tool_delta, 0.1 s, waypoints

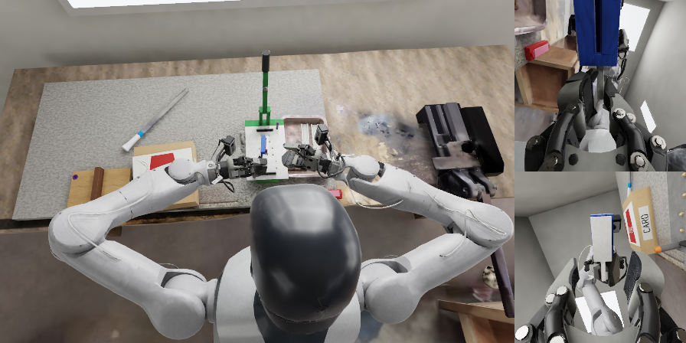R 84 827 367, -93 8 36, -1 97 -25, 55. L 15 816 323, 98 7 21, 3 -98 21, 6. Camera 1015, -1 94 34, 100 1 0

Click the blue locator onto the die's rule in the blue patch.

R500500500500499499501 L501501506499503495494
